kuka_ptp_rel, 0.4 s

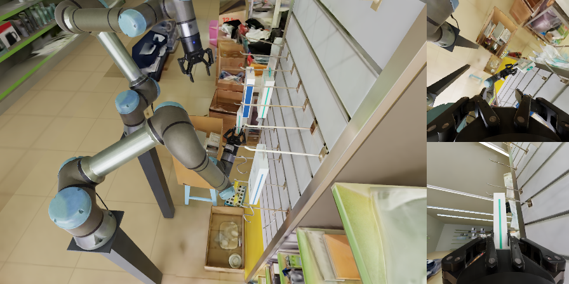R joints 116 -21 87 -103 51 26, 571 338 1161, 30 83 47, 94 -34 -1, 31. L joints 69 -118 110 -97 -94 41, 372 256 1518, 23 -14 -96, 87 48 14, 73. Camera 477 -543 2009, -4 66 -75, 100 7 0

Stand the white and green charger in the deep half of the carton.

R: PTP_REL {A1 0.72, A2 -0.91, A3 2.49, A4 -1.24, A5 0.56, A6 -0.53}
R: GRIP(0.0)
L: PTP_REL {A1 -2.11, A2 2.11, A3 -0.75, A4 2.11, A5 0.12, A6 8.65}
L: GRIP(66.6)
